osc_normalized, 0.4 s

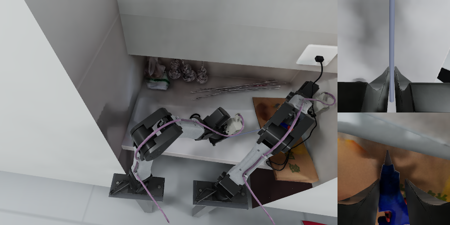R 346 -524 77, 17 -60 -78, -96 -28 1, 36. L 232 -178 43, 22 -66 -71, -95 -31 -1, 6. Camera -183 49 896, 54 3 -84, 8 -100 2

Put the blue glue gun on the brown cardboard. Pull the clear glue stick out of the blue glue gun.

[-0.236, 0.016, -0.013, -0.008, 0.016, 0.308, 1.00, 0.014, 0.007, 0.019, -0.133, 0.218, 0.131, 1.00]
